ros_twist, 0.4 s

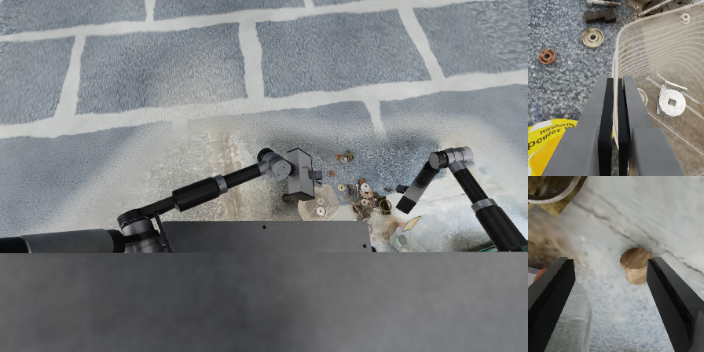R 390 -533 58, -18 -16 -97, 75 -66 -3, 37. L 445 -196 137, 0 -65 -76, -100 -1 1, 2. Base. Camera 146 0 984, 36 0 -93, 0 -100 0

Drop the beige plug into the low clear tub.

right_twist: {linear: {x: -0.001, y: -0.054, z: -0.009}, angular: {x: -0.11, y: 0.02, z: -0.02}}
right_gripper: {position: 0.036}
left_twist: {linear: {x: 0.000, y: 0.000, z: 0.000}, angular: {x: 0.00, y: 0.00, z: 0.00}}
left_gripper: {position: 0.000}
cmd_vel: {linear: {x: 0.000, y: 0.000}, angular: {z: 0.000}}
